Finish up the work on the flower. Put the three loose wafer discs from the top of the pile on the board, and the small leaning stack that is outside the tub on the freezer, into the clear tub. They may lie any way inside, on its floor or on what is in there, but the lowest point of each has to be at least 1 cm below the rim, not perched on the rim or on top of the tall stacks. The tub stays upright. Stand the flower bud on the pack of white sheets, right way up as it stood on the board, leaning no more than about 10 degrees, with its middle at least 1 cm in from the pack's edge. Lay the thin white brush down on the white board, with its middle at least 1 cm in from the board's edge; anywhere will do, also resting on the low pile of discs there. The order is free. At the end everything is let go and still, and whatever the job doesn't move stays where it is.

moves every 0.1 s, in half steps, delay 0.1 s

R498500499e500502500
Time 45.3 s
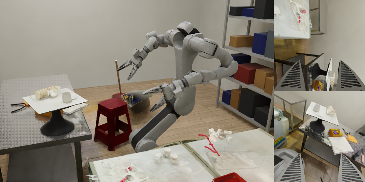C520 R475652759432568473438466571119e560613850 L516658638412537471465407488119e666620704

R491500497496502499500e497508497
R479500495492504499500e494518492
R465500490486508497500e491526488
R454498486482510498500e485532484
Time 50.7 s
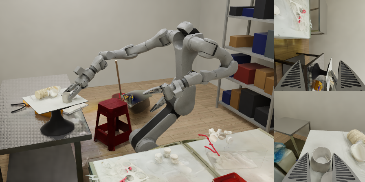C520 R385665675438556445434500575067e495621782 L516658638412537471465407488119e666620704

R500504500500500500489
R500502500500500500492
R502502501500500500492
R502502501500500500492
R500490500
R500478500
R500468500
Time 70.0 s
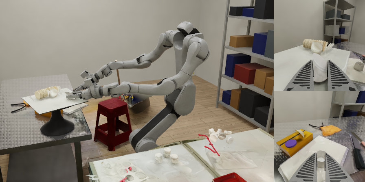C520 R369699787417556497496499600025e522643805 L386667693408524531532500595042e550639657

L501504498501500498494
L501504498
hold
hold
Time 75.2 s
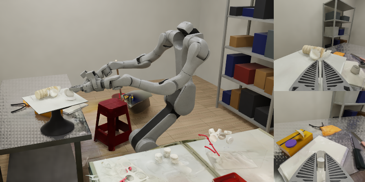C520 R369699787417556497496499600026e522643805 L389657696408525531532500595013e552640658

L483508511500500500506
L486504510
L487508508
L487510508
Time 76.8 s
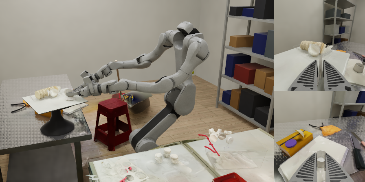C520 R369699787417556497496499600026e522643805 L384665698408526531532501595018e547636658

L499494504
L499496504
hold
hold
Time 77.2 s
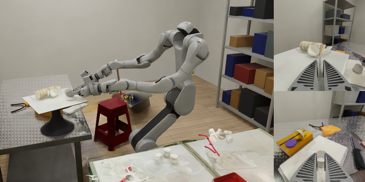C520 R369699787417556497496499600026e522643805 L384664699408525531532500595018e547636658

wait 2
L500500500500500500495
L500500500500500500495
L500500500500500500495
L500500500500500500495
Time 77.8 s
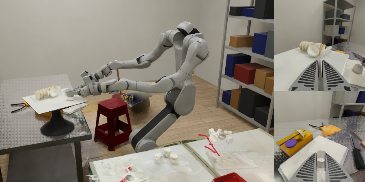C520 R369699787417556497496499600026e522643805 L384664699408525531532500595012e547636658

L500500500500500500495
hold
hold
hold
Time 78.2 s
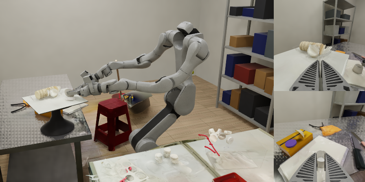C520 R369699787417556497496499600026e522643805 L383664699408525531532500595007e547636658

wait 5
L505472498
L512444496
L510462495
L506494494
L504508495
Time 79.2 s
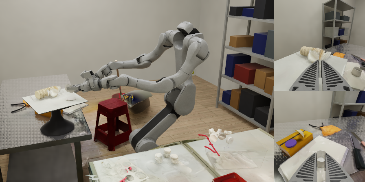C520 R369699787417556497496499600026e522643805 L385656699408525531532501595007e548637657

L501506496
L501506496
L501506496
L503504499
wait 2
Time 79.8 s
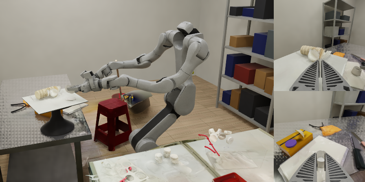C520 R369699787417556497496499600026e522643805 L385657698408525531532500595005e548637657

hold
hold
hold
L503498497502500501500e504504501
L510494489506500502500e516514503
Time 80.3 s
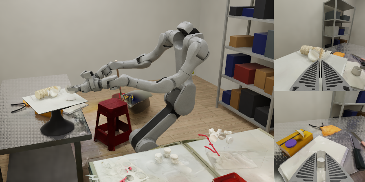C520 R369699787417556497496499600026e522643805 L385657698408525531532500595005e549638657

L523492476511498504500e531530509
L539494455513496505500e550544514
L558502427516494503500e569556520
L579518397516490502500e586562526
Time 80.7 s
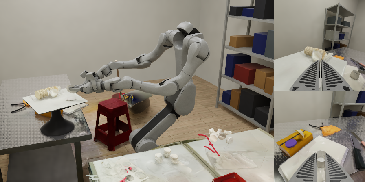C520 R369699787417556497496499600026e522643805 L392653688407518531530490595005e559645659

L603538365515484501500e605564533
L633560335510478497500e624562540
L670584314503474492500e638554547
L708604302498472487500e650542555
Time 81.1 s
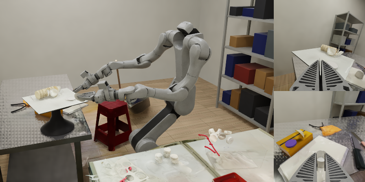C520 R369699787417556497496499600026e522643805 L417661653403515519516482597005e580656666

L746618303493470478500e657528560
L658580390493482483500e597512539
L677576402490484480500e598500541
L753584367483478471500e629490554
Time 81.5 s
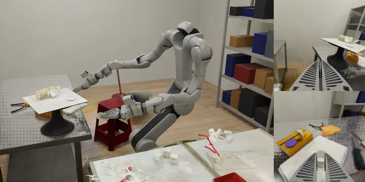C520 R369699787417556497496499600026e522643805 L456676623403526503499486599005e605660675

L687568409488482474500e595490542
L690556436487486470500e591480543
L757550417480482461500e613466553
L801546418477480451500e628450563
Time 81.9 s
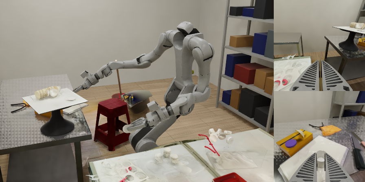C520 R369699787417556497496499600026e522643805 L504688602412546486484499599005e625656683

L774524453479486450500e611444557
L735506471483490453500e591444547
L688496484486492461500e571448538
L639494492490494469500e551458529
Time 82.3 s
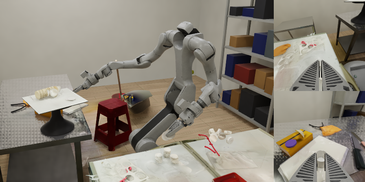C520 R369699787417556497496499600026e522643805 L551689594430566473479517596005e644646693

L584498496495496479500e529474519
L537502496497498490500e512490508
L514504496
L508502496
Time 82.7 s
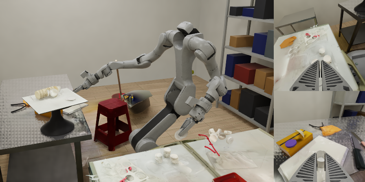C520 R369699787417556497496499600026e522643805 L561688594436571470479521596005e649642695

L506502496
L506502496
L506502496
L506502496
L504502495
hold
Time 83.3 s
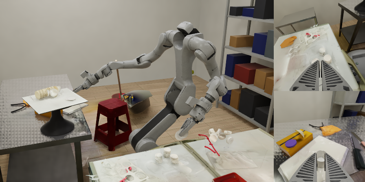C520 R369699787417556497496499600026e522643805 L561688594437571470479521595005e649642695

hold
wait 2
L493502495e503500492
L476508483500496500500e511502470
L457520476503494499500e521500440
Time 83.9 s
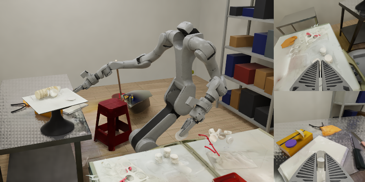C520 R369699787417556497496499600026e522643805 L559689592437571469478522595005e650642691

L456540476503492492500e528496415
L460564486503492484500e529490400
L478584501504494476500e526484392
L505596515503496467500e519478394
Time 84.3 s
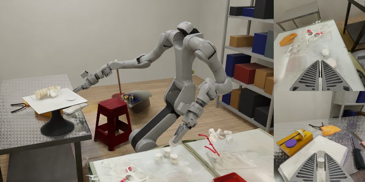C520 R369699787417556497496499600026e522643805 L551700588447577466474524594005e654641676

L528594523500498464500e512476407
L542576519499498468500e508478429
L538550513499500478500e505484455
L517524512501500490500e503492480
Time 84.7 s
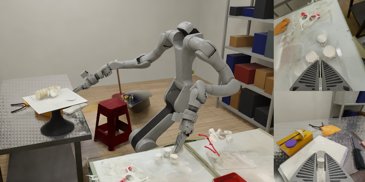C520 R369699787417556497496499600026e522643805 L558715590465586463478531592005e656638661

L504510514
L498506512
L494504511
L494504511
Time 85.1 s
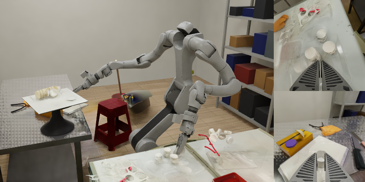C520 R369699787417556497496499600026e522643805 L559716591466587463478531593005e656637659

L495502509
L495502507
L495502507
L496500505
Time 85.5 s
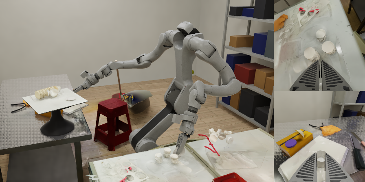C520 R369699787417556497496499600026e522643805 L559716591466587464478530593005e656637659

L497500503
hold
hold
hold
L499500502500500500527
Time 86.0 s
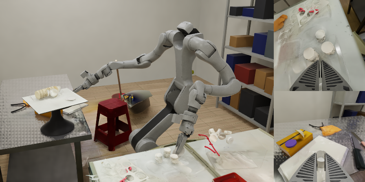C520 R369699787417556497496499600026e522643805 L558716592466587464478530593005e656637659

L500500500500500500527
L501500498500500500515
hold
hold
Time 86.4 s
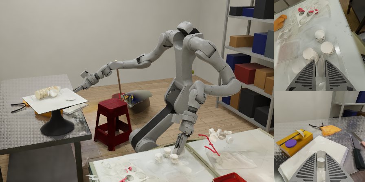C520 R369699787417556497496499600026e522643805 L558716592466587464478529593031e656637660

hold
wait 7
L514464515500500506500
L528430529502498511500
L519418524504498514533
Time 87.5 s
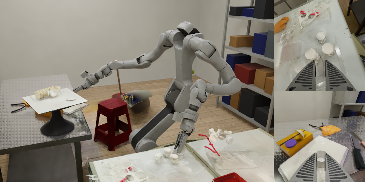C520 R369699787417556497496499600026e522643805 L560709593462585464476528593031e658635662

L499418508504498514533
L493452502503498510518
L499486502e495506509
hold
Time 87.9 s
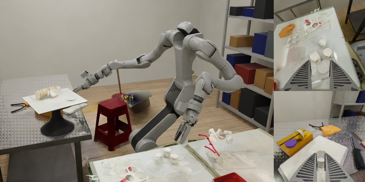C520 R369699787417556497496499600026e522643805 L559699596456583467474524594063e662633666

L505498493
L505498491
L505498491
L504498495
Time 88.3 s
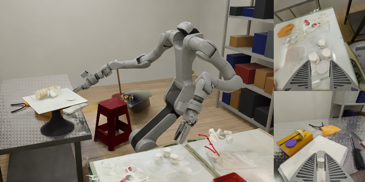C520 R369699787417556497496499600026e522643805 L559699595456583466474524593063e662633667

hold
hold
hold
hold
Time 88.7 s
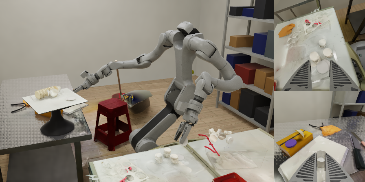C520 R369699787417556497496499600026e522643805 L560698595457583465473525593063e662633667

hold
L498500499e499500497
L492502497e498500493
L485502495499500502500e498500489
L476506496501502504500e498498487
L466508499502502507500e497498484
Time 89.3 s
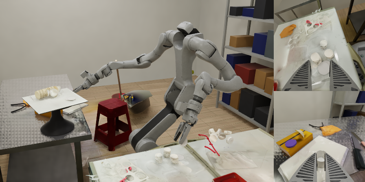C520 R369699787417556497496499600026e522643805 L558699593456583465473525593063e661633665

L462504495499502508500e497498480
L458504493499502508500e494498475
L454504492501500509500e494498470
L452504491501500509500e491498465
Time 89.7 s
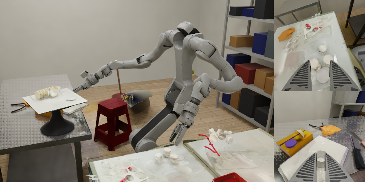C520 R369699787417556497496499600026e522643805 L550700592451580464472524593063e660633661

L453502490501498509500e491496465
L452502491501496509500e491496465
L455500490503496510500e489494464
L458500493503494510500e489494464
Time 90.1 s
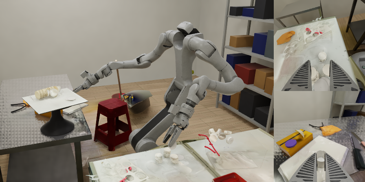C520 R369699787417556497496499600026e522643805 L541701590448577464468521592063e658632654

L463498491504492508500e489492464
L467500492504492506500e488492462
L472498490504492506500e487492464
L475498491505490504500e487490466
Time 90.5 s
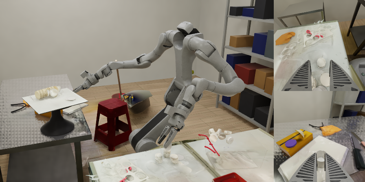C520 R369699787417556497496499600026e522643805 L535701588447576462461518590063e656631647

L481498493506490502500e487490466
L486498491506490502500e488490468
L492498493506490502500e489488473
L494498494506490500500e490488473
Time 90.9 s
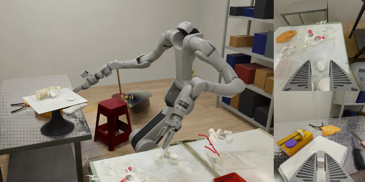C520 R369699787417556497496499600026e522643805 L533701587449577461454514588063e654629641

L498498495506490500500e488490474
L498496495504492499500e489492477
L499498497505494498500e490492481
L499498497504494499500e491494484
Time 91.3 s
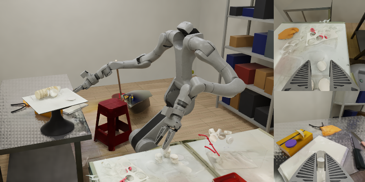C520 R369699787417556497496499600026e522643805 L533701586453579460449512585063e652627637

L501498498e495494490
L499500502504498499500e498496493
L502502505e498498495
hold
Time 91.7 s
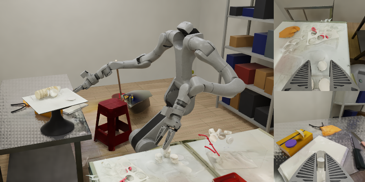C520 R369699787417556497496499600026e522643805 L533701585454579460447512584063e651627636

L498500506
L498500506
L499500504
hold
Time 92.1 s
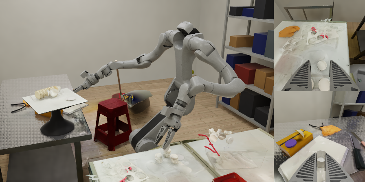C520 R369699787417556497496499600026e522643805 L533701586454580461447511584063e651627635

hold
hold
hold
L496514501503500499500e489504494
L487546502508500490500e464512475
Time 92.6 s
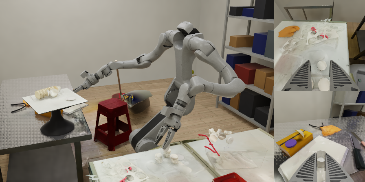C520 R369699787417556497496499600026e522643805 L533702586454580461447511584063e648627634

L480578503513500481500e431516454
L481580489510500478500e418512445
L487566478507500479500e423502449
L491538478503500484500e445498464
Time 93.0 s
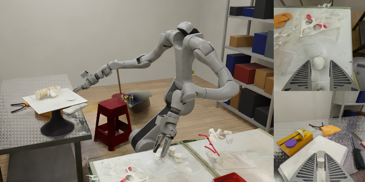C520 R369699787417556497496499600026e522643805 L531718586467589469449511585063e638629627

L493510485500500494500e473498482
L495500496
hold
hold
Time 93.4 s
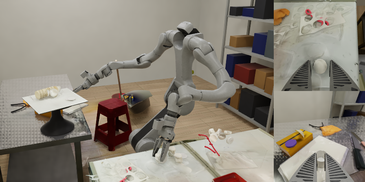C520 R369699787417556497496499600026e522643805 L530720584469590469449512585063e633629624

hold
L500502500500500500464
L500502500500500500464
L500502500500500500482
L503502499500500500491
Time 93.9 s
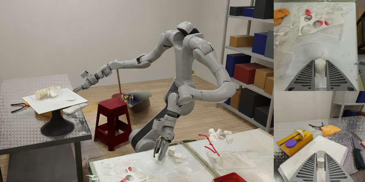C520 R369699787417556497496499600026e522643805 L530720584469590469449512585036e633629624

L503500499498500499491
L503500497499500497491
L503460499497500503490
L500420500494500511490
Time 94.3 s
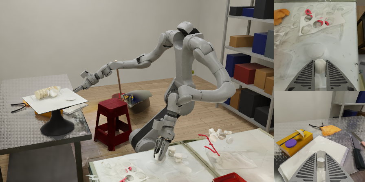C520 R369699787417556497496499600026e522643805 L530717583469589468449513585036e635627623

L497404508495502513490e546456495
L502408513496502511490e546442489
L505444504495502507490
L504486508
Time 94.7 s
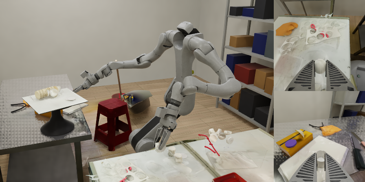C520 R369699787417556497496499600026e522643805 L530700584461585465448511585036e641622623

hold
L500498494
L500496494
L500496494
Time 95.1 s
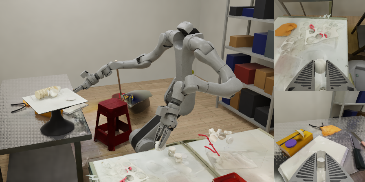C520 R369699787417556497496499600026e522643805 L530700585461585466449511585036e642621623

L501498496
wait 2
L500500500e500500500
L505502504e509498505
L512506508501502503490e523496512
L521510514502506505490e537492522
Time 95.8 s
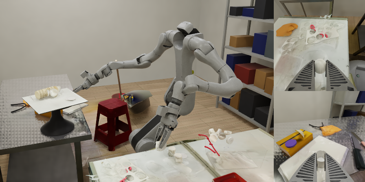C520 R369699787417556497496499600026e522643805 L531700584460585465449511585036e644620625

L531514521502508505490e547488529
L541514527503510503490e554482534
L549512528504512501490e558476535
L558510527503512499490e559468538
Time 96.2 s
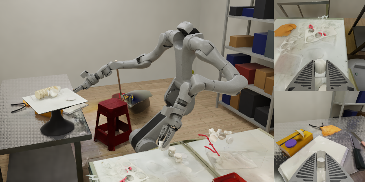C520 R369699787417556497496499600026e522643805 L537700587454583469455509589036e654617631

L565506527501514498490e560462540
L568504529501516496490e559456542
L573504532503516492490e554454540
L572500530501516492490e547452536
